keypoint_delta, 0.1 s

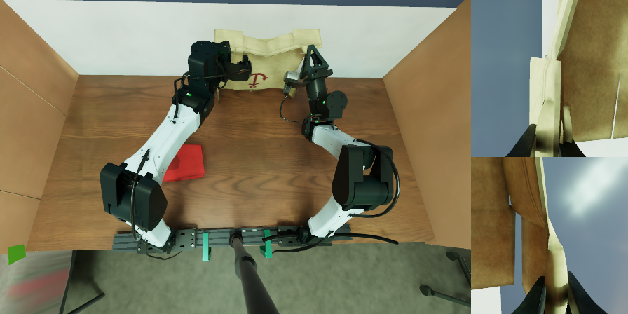R 242 431 486, -20 -40 89, -1 -91 -41, 12. L -14 427 489, 27 14 95, -2 99 -14, 11. Camera 785, 3 95 32, 100 -4 0

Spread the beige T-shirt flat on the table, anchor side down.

R500502466500487495500510505 L502498462500484502499506499
